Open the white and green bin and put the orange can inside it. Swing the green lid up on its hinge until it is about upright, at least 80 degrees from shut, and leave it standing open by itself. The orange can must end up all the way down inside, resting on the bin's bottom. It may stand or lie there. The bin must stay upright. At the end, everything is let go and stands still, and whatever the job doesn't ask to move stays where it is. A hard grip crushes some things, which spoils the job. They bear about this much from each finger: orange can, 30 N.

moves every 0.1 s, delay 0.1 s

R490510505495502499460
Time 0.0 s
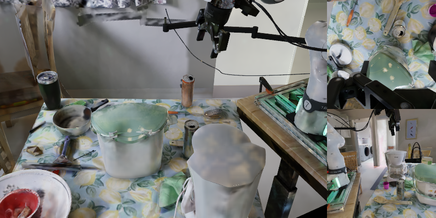C537 R534642508483598513541519411088e660564529

R480520509490504497460
R471529513486506496460
R464534515484506496460
R461534515484505496460
R459532513484505496460
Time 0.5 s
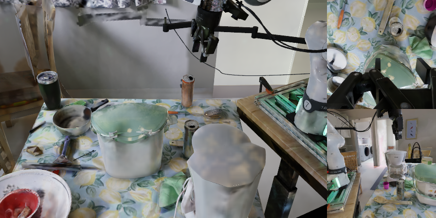C537 R528650512487599502535506407052e653563529

R458530513484505496460
R457530513484505496462
R457530513484505496471
R456530513484505496481
R455530514484505497490
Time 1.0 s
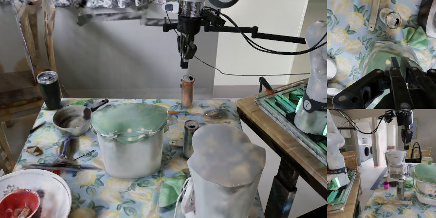C537 R517662518493598481527484405006e636563527

R455531514484505497500
R455531515484505497500
R457532516484505496500
R457531517484505495500
R457531517484504495500
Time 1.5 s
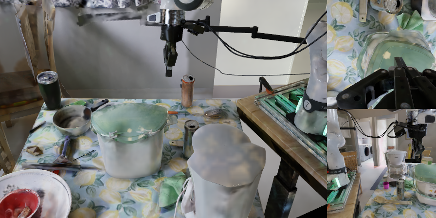C537 R504675522494592462517463408000e615567524

R456531517484504496500
R456531517484504496500
R456531517484504496500
R456531516483504496500
R456531515483504497500
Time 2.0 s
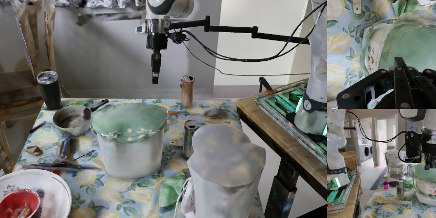C537 R492687529496584445507446416000e595579525

R458529514483504497500
R461526513485503498500
R466521510487503499500
R470515508489502499500
R475510506491501500500
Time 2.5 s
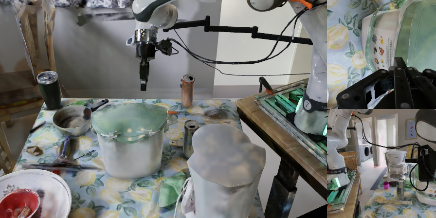C537 R480698534496573432498432427000e580594532

R478506504492501500500
R483502502494501500500
R486500502494501499500
R487500502494502499500
R487500502494502499500
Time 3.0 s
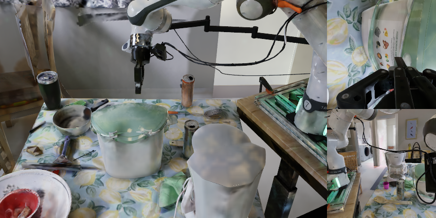C537 R476702535495569428497428431000e575603536

R487501503494502499500
R488501503494502499500
R489500502495502499500
R491498501496501499500
R493496500497501499500
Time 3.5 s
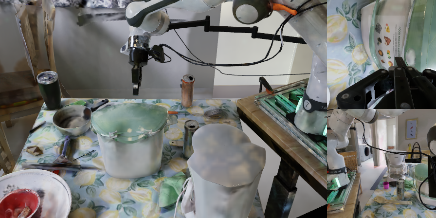C537 R473704537495566425496425434000e573607539

R494494499497501499500
R495494499497501500500
R496494499497501500500
R497495500
R498497500
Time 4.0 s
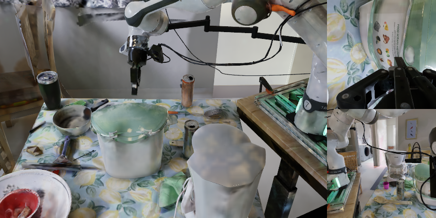C537 R472704536495565424495424435000e572608539

hold
hold
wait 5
R502512491
R505524483
R507535475
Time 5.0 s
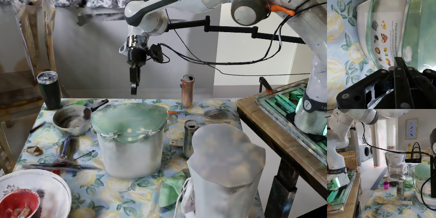C537 R472703536494564423495423436000e572609540

R508540468
R509538464
R509527466
R508517469502500502500
R507503481502500503500
